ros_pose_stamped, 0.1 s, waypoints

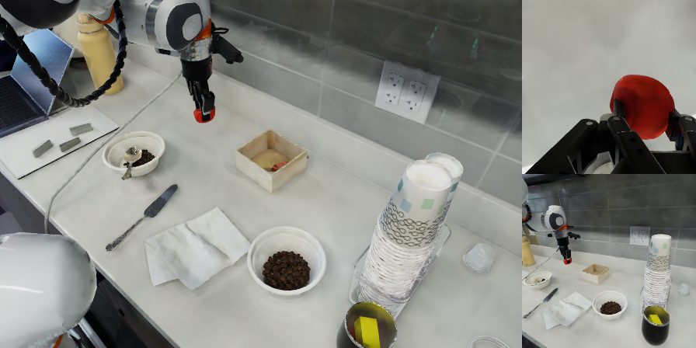R 574 365 106, 0 0 -100, -28 -96 0, 38. Camera 76 -346 695, 51 51 -69, 70 -71 0
pose: {position: {x: 0.5739, y: 0.3646, z: 0.1064}, orientation: {x: 0.990, y: -0.141, z: 0.002, w: 0.000}}
gripper: {position: 0.0380}

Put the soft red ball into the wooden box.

pose: {position: {x: 0.5722, y: 0.3629, z: 0.1062}, orientation: {x: 0.990, y: -0.141, z: 0.002, w: -0.001}}
gripper: {position: 0.0000}
